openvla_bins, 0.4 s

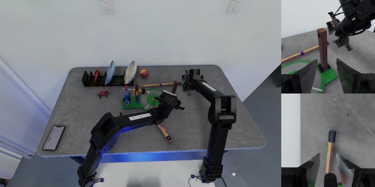R 315 -79 1014, -5 -11 99, 14 98 12, 30. L 189 18 827, 43 -45 78, 89 36 -27, 37. Camera 832, 1 -63 -78

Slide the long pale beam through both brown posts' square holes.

131 131 146 126 127 133 81 128 128 128 128 128 129 106
